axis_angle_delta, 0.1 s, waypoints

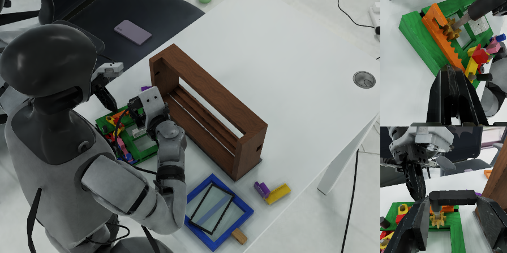R 256 104 89, 26 93 -27, 96 -27 -1, 52. L 214 167 38, 1 -78 -62, -70 -45 56, 0. Camera -168 -475 1054, 40 38 -84, 69 -72 0

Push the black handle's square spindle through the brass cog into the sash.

right position: 0.0 0.1 -0.3; rotation: 0.32 -0.84 0.45 0.7; gripper: 1.2
left position: -0.7 0.4 -1.1; rotation: 0.73 0.65 0.20 2.6
